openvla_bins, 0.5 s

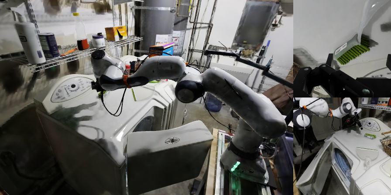R -299 -61 1023, -17 45 87, -89 30 -33, 90. Camera 601, 6 -85 -52

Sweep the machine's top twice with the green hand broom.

125 145 144 151 127 141 133
